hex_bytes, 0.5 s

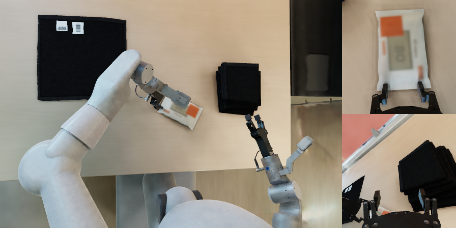R 445 750 6, -23 29 93, 80 60 1, 71. L 149 890 81, 46 85 -25, -47 0 -89, 55. Camera 1017, 20 98 3, 98 -20 0

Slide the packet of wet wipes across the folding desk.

49F9C129A99B810D3A000B357639EC605795B8E3E1
